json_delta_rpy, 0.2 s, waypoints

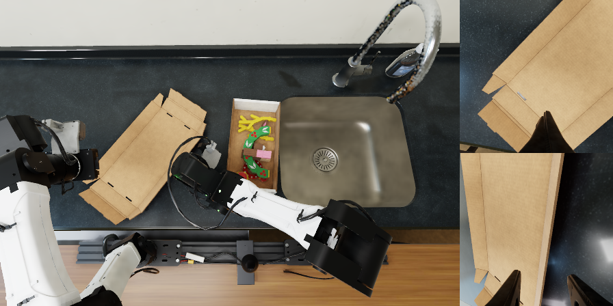R 235 143 83, 38 56 -73, -33 -66 -68, 36. L 230 348 189, 32 2 -95, 7 -100 0, 0. Camera 90 1 780, 26 1 -96, 0 -100 -1

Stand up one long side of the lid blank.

{"right": {"position": {"x": -1.6, "y": 2.0, "z": -10.8}, "rotation": {"roll": 1.6, "pitch": 0.5, "yaw": -3.0}, "grip": 0.36}, "left": {"position": {"x": 0.9, "y": -0.7, "z": 3.1}, "rotation": {"roll": 0.0, "pitch": -1.4, "yaw": -0.7}}}
